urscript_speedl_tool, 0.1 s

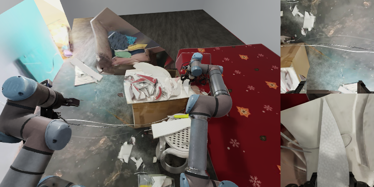R 415 962 982, -8 100 4, -98 -9 17, 55. L -376 565 433, -2 88 47, -100 -2 -2, 88. Camera 974, -2 75 66, 100 2 0

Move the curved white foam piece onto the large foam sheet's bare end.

speedl(in_tool([0.000, 0.000, 0.000, 0.00, 0.00, 0.00]), a=5) # right
rq_move(212) # right
speedl(in_tool([0.000, 0.000, 0.000, 0.00, 0.00, 0.00]), a=5) # left
rq_move(0) # left
